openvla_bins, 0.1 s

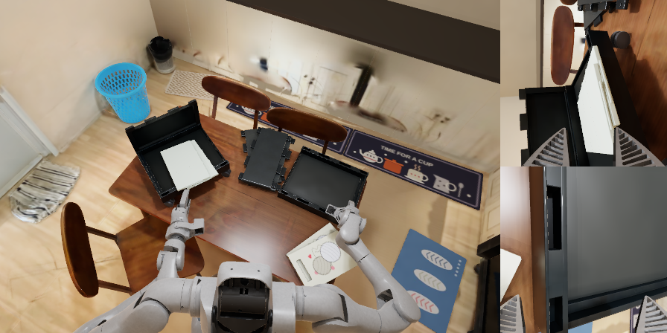R 450 226 1457, 23 7 97, 41 -91 -3, 119. L -273 131 1336, -1 -58 81, -2 81 58, 46. Camera 1416, 2 -54 -84

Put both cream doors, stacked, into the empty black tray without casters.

128 130 131 128 128 128 252 128 128 128 128 128 128 101
